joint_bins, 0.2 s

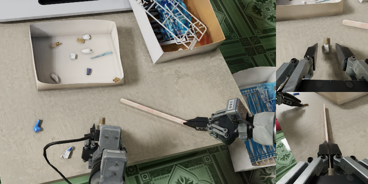R joints -41 24 -31 90 44 11 -34, 416 -173 14, 35 79 -51, 91 -41 -1, 3. L joints 52 -55 42 -113 -48 6 -65, 408 39 16, 85 -10 -52, -12 -99 0, 35. Camera 3 199 855, 50 -26 -83, -13 -97 22

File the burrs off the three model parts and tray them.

128 128 128 128 128 128 128 0 129 127 128 132 129 125 129 89
